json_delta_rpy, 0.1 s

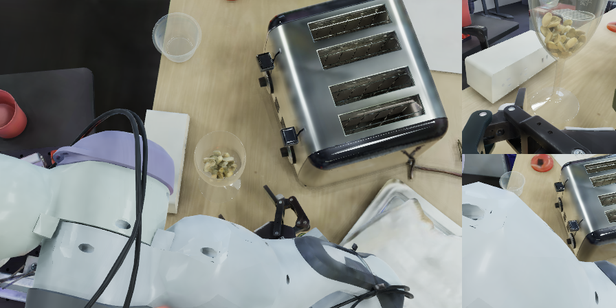R 453 8 81, -44 85 -30, 89 46 0, 88. Camera 415 -174 1153, 2 24 -97, 100 -10 0

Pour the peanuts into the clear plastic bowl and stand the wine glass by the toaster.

{"arm": {"position": {"x": -5.2, "y": 6.9, "z": -2.6}, "grip": 0.98}}
